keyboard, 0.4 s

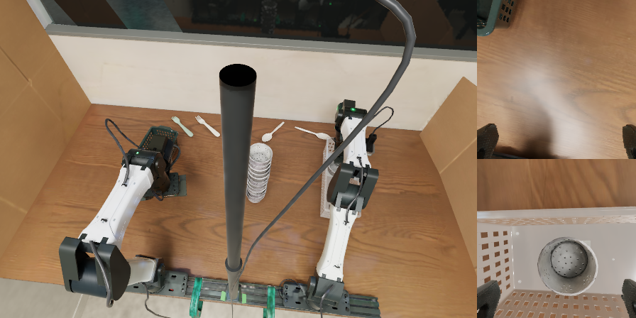R 424 812 570, 36 93 4, -23 13 -97, 91. L -218 754 373, -3 99 16, 99 1 14, 92. Camera 930, 1 83 56, 100 -2 0

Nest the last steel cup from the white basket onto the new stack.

R> a1 f47 w4 k4 j2
